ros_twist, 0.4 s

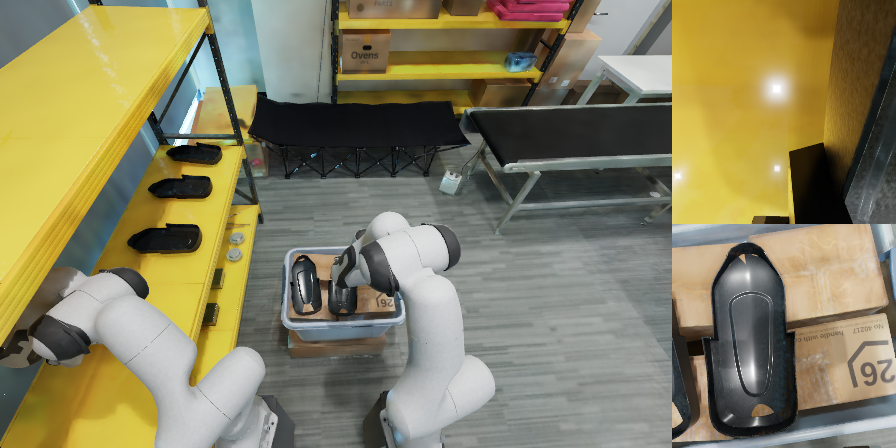R 502 -133 54, 7 -1 -100, -11 -99 0, 43. L 255 780 74, 2 -53 -85, 100 5 0, 4. Camera -124 2 1157, 63 -3 -78, -3 -100 2

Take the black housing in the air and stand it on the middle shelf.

right_twist: {linear: {x: 0.000, y: 0.000, z: -0.001}, angular: {x: 0.00, y: 0.00, z: 0.00}}
right_gripper: {position: 0.042}
left_twist: {linear: {x: -0.016, y: -0.045, z: -0.051}, angular: {x: 0.00, y: 0.00, z: 0.00}}
left_gripper: {position: 0.000}
